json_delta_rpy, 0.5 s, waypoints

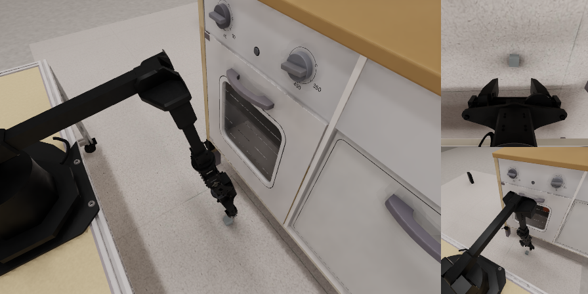R 346 -44 104, 25 -3 -97, 4 100 -2, 51. Camera 151 -314 742, 35 54 -76, 84 -54 0

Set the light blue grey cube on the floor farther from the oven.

{"arm": {"position": {"x": 11.1, "y": -2.2, "z": -39.0}, "rotation": {"roll": 0.9, "pitch": -5.7, "yaw": -3.3}, "grip": 0.89}}
